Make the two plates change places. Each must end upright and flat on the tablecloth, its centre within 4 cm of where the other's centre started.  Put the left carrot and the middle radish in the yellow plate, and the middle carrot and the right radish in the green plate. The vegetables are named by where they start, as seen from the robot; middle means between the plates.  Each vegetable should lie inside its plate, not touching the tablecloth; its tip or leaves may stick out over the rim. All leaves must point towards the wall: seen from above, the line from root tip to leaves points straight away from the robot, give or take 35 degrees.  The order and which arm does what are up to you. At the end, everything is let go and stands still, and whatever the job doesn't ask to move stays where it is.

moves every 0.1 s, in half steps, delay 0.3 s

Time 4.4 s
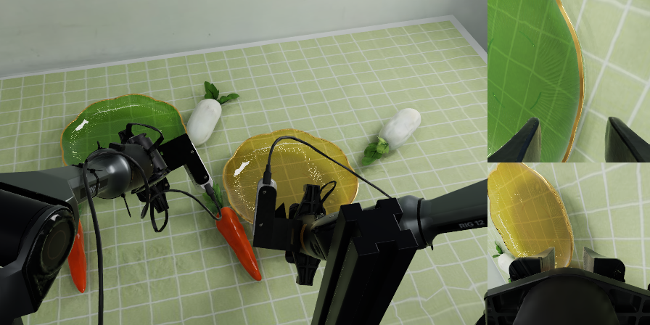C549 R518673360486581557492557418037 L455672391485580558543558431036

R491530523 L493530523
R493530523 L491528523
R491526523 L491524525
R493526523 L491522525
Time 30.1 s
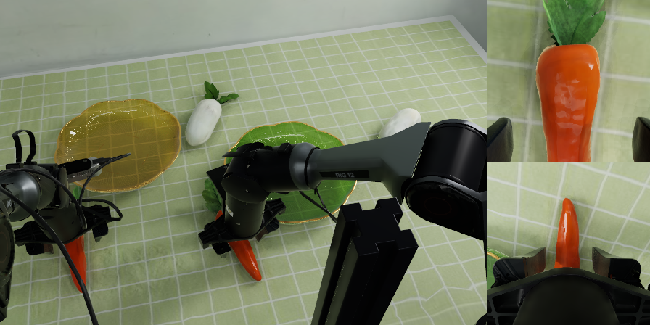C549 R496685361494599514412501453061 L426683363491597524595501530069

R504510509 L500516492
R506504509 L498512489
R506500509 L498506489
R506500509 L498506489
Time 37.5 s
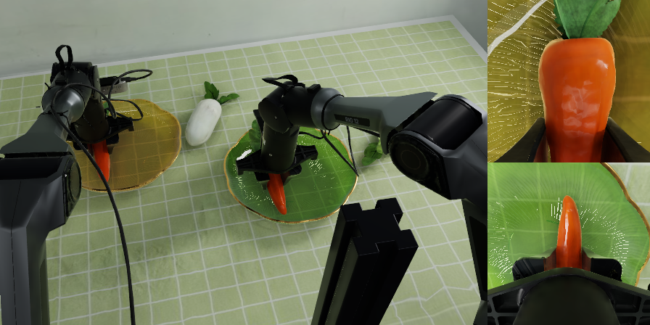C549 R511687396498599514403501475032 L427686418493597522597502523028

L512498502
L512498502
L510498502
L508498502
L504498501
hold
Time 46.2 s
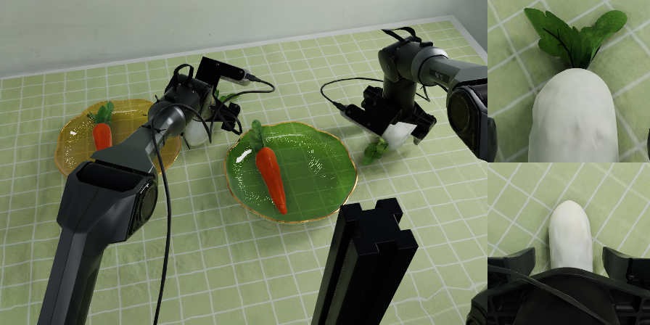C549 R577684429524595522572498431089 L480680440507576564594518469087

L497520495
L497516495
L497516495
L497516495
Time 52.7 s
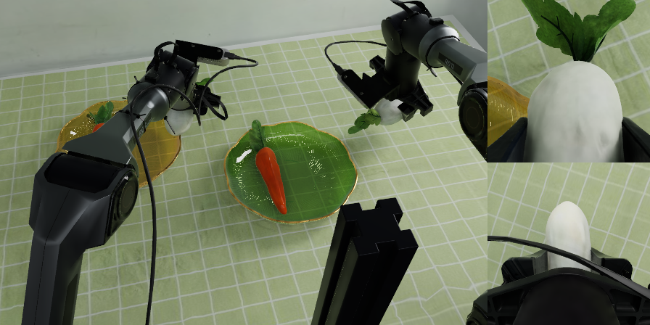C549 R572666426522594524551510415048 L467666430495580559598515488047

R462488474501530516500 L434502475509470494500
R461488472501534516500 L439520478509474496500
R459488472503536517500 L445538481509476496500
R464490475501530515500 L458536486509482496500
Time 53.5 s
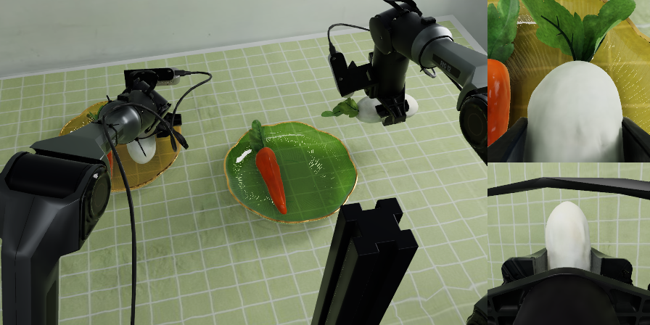C549 R564664421518596523519520404048 L447673421479580557597512519047

R448494465502548523500 L496532499
R450494466502548523500 L496514501
R450494466502548523500 L498506502
R449494468502548523500 L498504500
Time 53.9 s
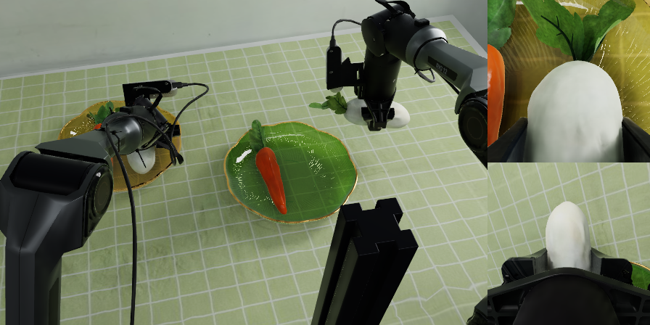C549 R558663417514597521491522403048 L446680420478578558597511522047

R449492470502548523500 L498502500
R448492472500548522500
R448494472500548522500 L498504500
R449494470498546522500 L498504500
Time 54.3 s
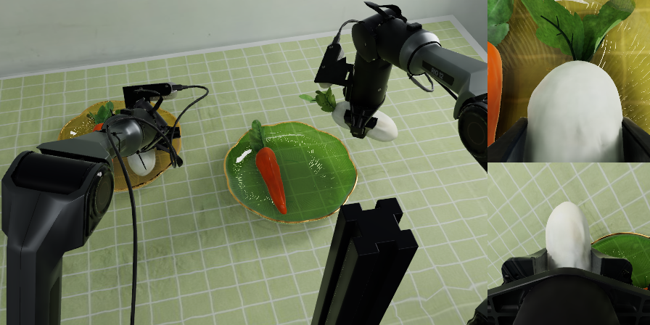C549 R551664412510598519463521410048 L446681420478578558597511522047

R449496468496548520500 L498504500
R449496468494548519500 L498504500
R450498466492548519500 L498504500
R450500466492548519500 L496502499
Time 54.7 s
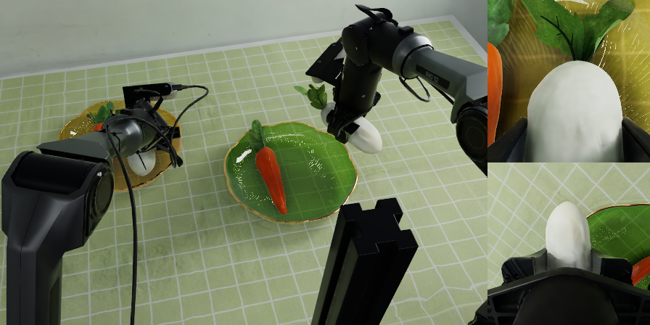C549 R545664409505598517438517423048 L446681420478578558597511522047

R450504466492548519500
R450508466490548518500
R452518464489548516500
R450524466487548516500
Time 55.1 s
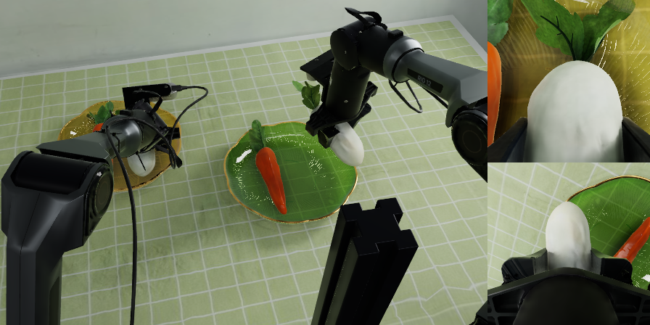C549 R538664405501599514419509443048 L446682420478578558597510522047

R459546472484538509500
R467560479481528502500
R476550485486516499500
R482542490488508498500
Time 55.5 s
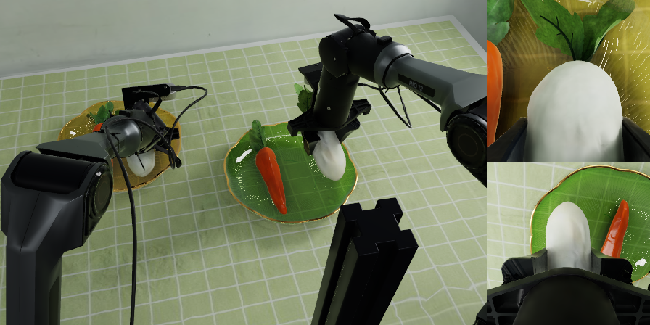C549 R532667400498599510406501466048 L446682420478578558597510522047

R483534495492504500500
R484532497494502501500
R486528497494500501500
R486524497
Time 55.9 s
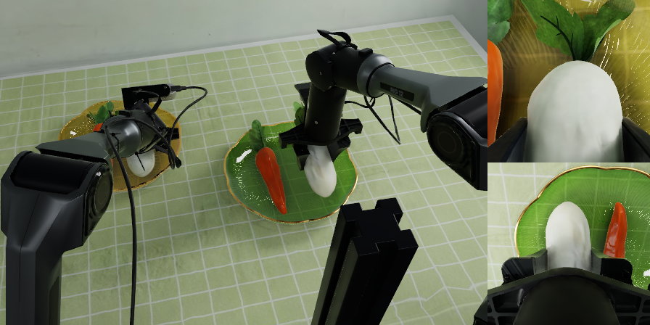C549 R530676398500600502403501475048 L445682420478578558597510522047

R484518499
R484516501498500502500
R486518499
R485518501
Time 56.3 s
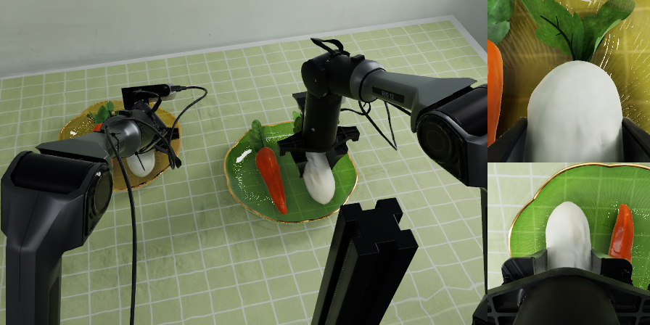C549 R530681398502600499403502476048 L445682420478578558597510522047

R486514499
R486512499
R486510499
R486508497
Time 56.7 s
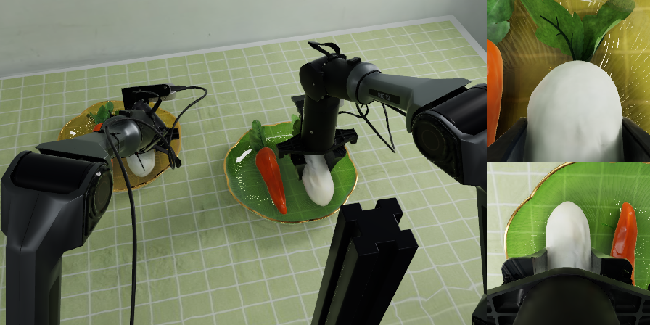C549 R530683399502600499403502476048 L445682420478578558597510522047

R486508497
R486508497
R486506497
R487506495
R487506495
R487506495
R487506495
R489506496
R489506496
R491504496
R491504496
R491504496
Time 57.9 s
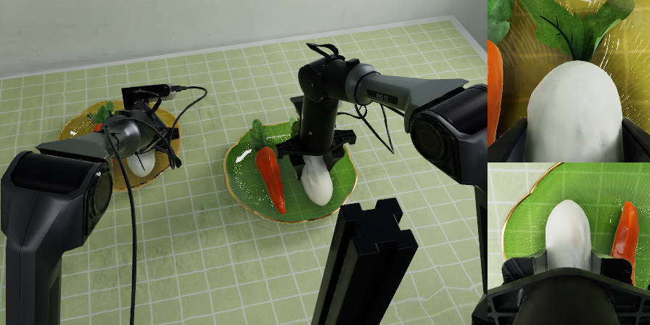C549 R530684399502600499403502476047 L445682420478578558597510522047

R491502496
R493502497
R493502497
R493502497
R493502497
R493502497
R494502497
R496500499
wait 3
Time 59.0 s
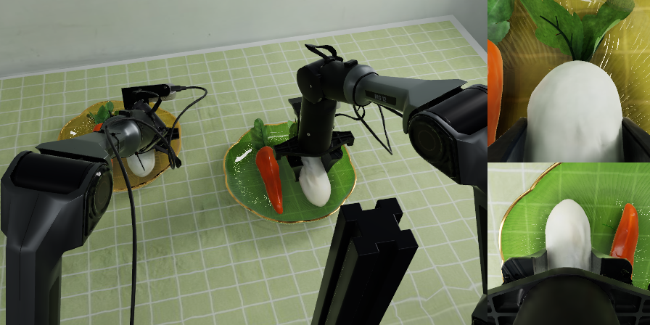C549 R529684399501600498403501475047 L445682420478578558597510522047

R500498498500500500518 L500498498500500500518
R500496498500500500518 L501496496500500500518
R500482498502500500509 L503482493500500500509
R502468500 L504470489
R508438502507502503500 L503444474
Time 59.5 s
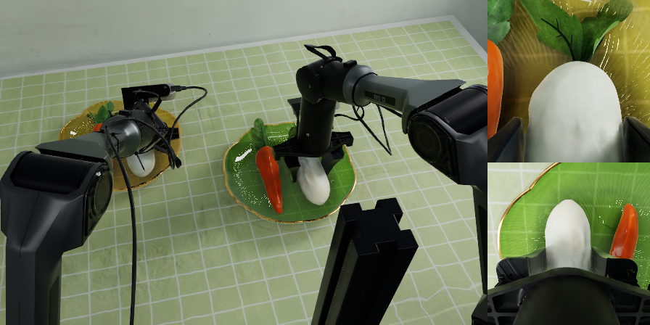C549 R528684398501600498403501475060 L445682420478578558597510522059

R509408504515502509500 L500424459498496500500
R530404504517508507500 L485432442496490499500
R550414504513514505500 L475448432494488499500
R566434505508518502500 L469466429492486498500
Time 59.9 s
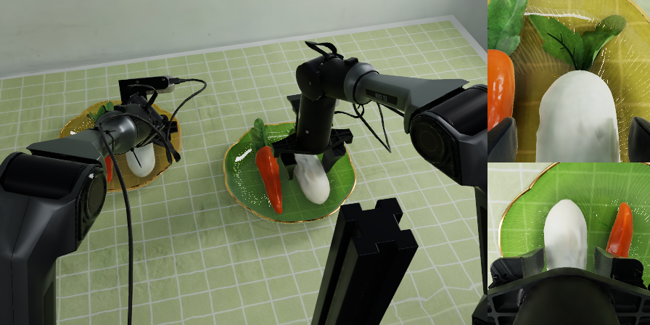C549 R528682399500600499403500475065 L445676419479577560597510521064

R580450506506520501500 L459480427492484498500
R588460507506522499500 L453488426494482499500
R590464507506522499500 L447492426496482499500
R586470507504522499500 L445494428496480499500
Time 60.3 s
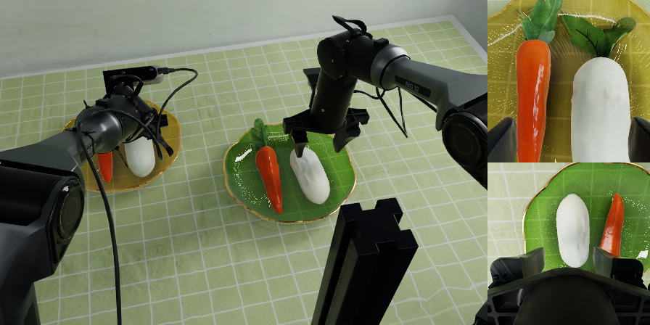C549 R531668400495600508402497480065 L443664410477577559596510525064

R584474506502520498500 L441496427496480501500
R582478506500520498500 L442496430498480500500
R573480502500516498500 L441498427498480502500
R563482500500514498500 L441498427498480502500
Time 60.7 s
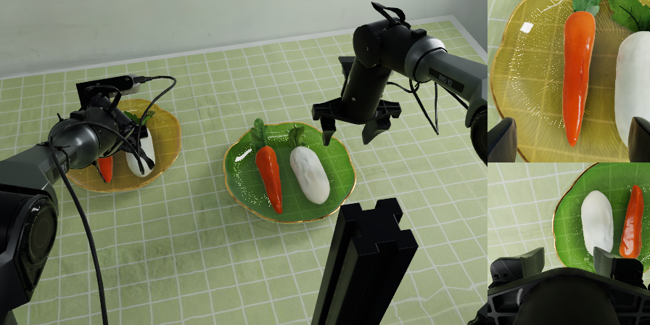C549 R544663402495599511400496493065 L434660397472578556594509533064

R555482499500512500500 L442496432498482500500
R540486496500508500500 L446496434498482500500
R526490493 L452498442498484500500
R516492491 L461500452498486500500
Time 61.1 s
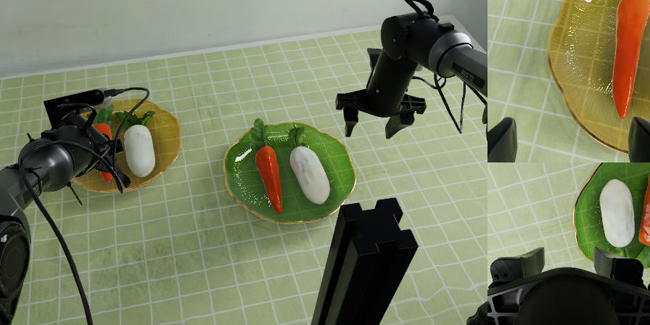C549 R553661404496599513400495502065 L426659387468578553591510541064

R512492490 L467502459498488500500
R514490491 L477504471500492500500
R514490492 L482504476500494500500
R514490492 L485502481500494500500
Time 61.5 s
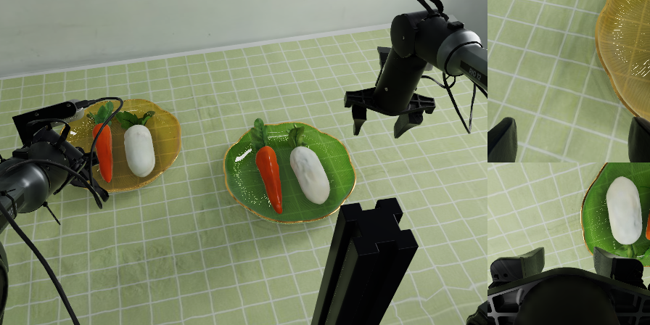C549 R556661404496599513400495506065 L417657377463578551587510548064

R514492492 L487502483
R514492492 L487502485500494500500
R514492492 L487502485
R514490492 L489502486
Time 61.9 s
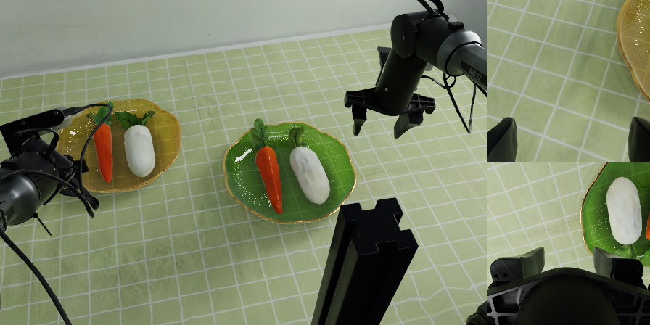C549 R556661404496599513400495506065 L415657373462578550586510551064

R514492492 L489502486498494500500
R509492494 L494504491
R509494494 L497504495
R507494493 L497506495
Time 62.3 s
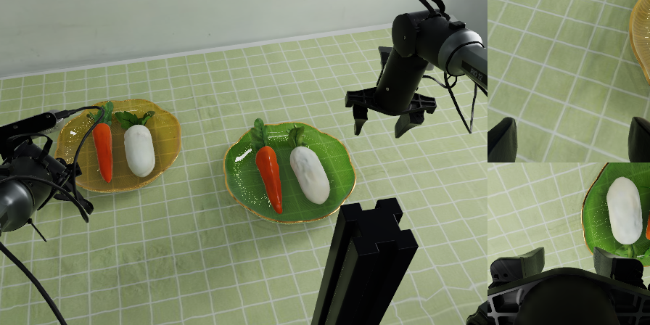C549 R557660404496599513400495506065 L412657370460577549584510553064

R507494493 L497506495
R509494494 L497506495
R507494493 L497506495
R507494495 L497506495
R507494495 L499506496
R509494496 L499504496
R507496495 L499504496
R507494495 L498504498
R509494496 L500504498
R507496495 L500504498
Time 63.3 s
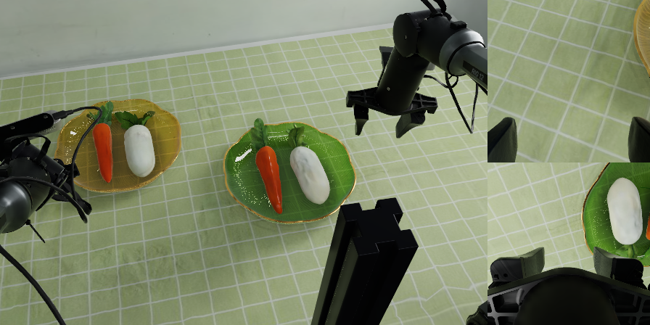C549 R557660404496599513400495506065 L412656370460577549584510553064

R507494495 L500504498
R509494496 L500504498
R507494495 L500504498
R507494495
R507494495
R507494495
R507496495
R507496495
R507498497
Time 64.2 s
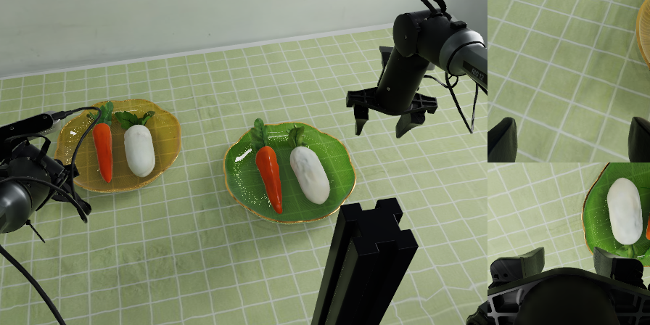C549 R557660404496599513400495506065 L411656370459578548584510554064

R505498497
R504498499
R504498499
R504498499
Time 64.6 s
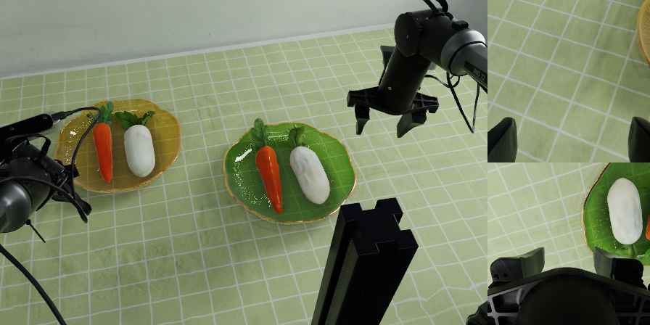C549 R557660403496599513400495506065 L411657370459578548584510554064

R504498499
R504498499
hold
hold
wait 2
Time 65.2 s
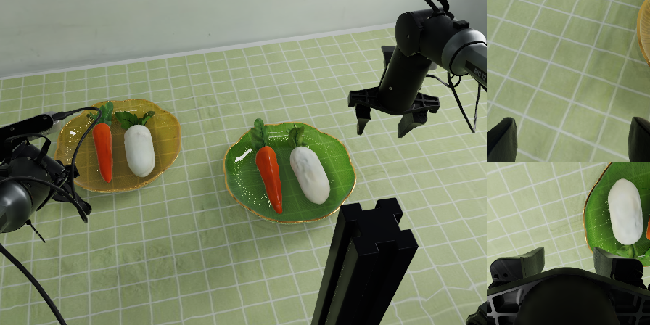C549 R558659403496599513400496506065 L411657369459578548583510554064

hold
hold
hold
hold
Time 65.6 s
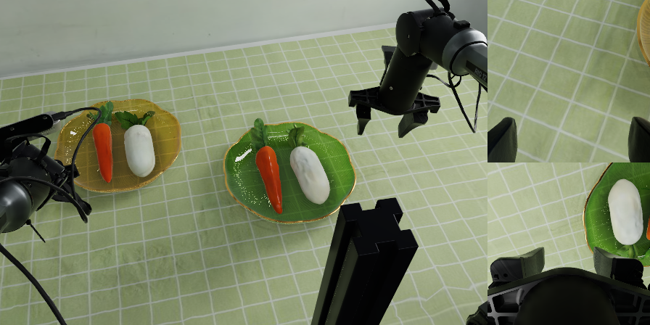C549 R558659403496599512400496506065 L411657369459578548583510554064

hold
hold
hold
hold
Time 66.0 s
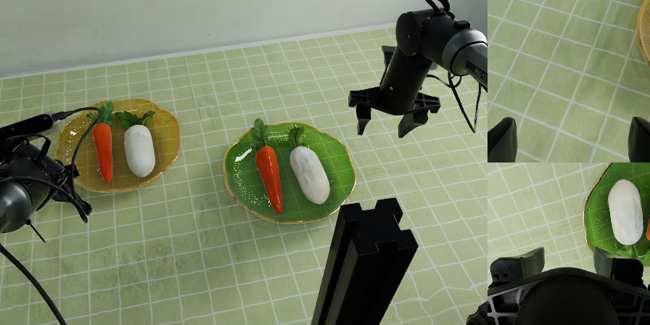C549 R558659403496599512400496506065 L411657369459578548583510554064

done
